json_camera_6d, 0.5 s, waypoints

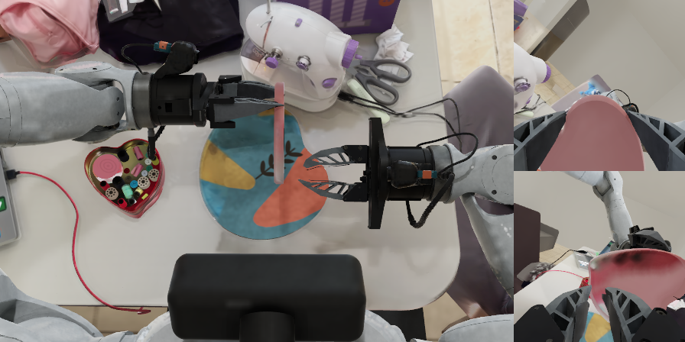R 73 4 786, -100 0 5, 0 -100 0, 19. L 22 -96 775, 100 0 -6, -5 38 -92, 68. Camera 886, -5 -38 -92
{"right": {"position": [0.073, 0.004, 0.786], "rotation": [-0.050, -0.001, -0.999, 0.004, -1.000, 0.001], "gripper": 0.019}, "left": {"position": [0.022, -0.096, 0.775], "rotation": [-0.024, -0.925, -0.378, -0.053, 0.379, -0.924], "gripper": 0.068}}

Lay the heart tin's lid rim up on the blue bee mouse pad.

{"right": {"position": [0.052, 0.012, 0.782], "rotation": [-0.043, 0.007, -0.999, -0.001, -1.000, -0.007], "gripper": 0.018}, "left": {"position": [0.022, -0.095, 0.776], "rotation": [-0.023, -0.926, -0.378, -0.051, 0.378, -0.924], "gripper": 0.062}}
